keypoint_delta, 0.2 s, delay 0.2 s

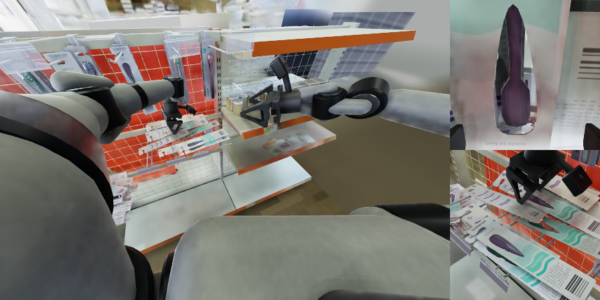R 71 199 372, -88 31 36, 38 0 93, 89. L -249 391 519, -17 98 -11, 49 -2 -87, 62. Base. Camera 1222, 0 72 69, 100 0 0

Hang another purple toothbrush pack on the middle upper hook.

R500500500500500499500500500 L498502507504498495499500502
